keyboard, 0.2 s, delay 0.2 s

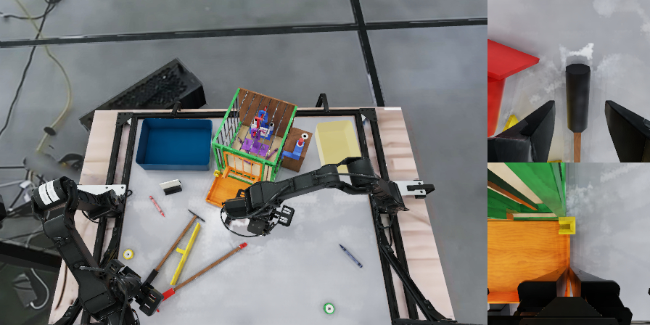R 56 1002 265, 7 98 17, 93 0 -37, 3. L -315 983 36, 11 98 16, -83 0 55, 37. Camera 1026, -1 92 40, 100 1 0

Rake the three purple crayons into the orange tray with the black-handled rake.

R> x3 L> d2 f11 w1 x4
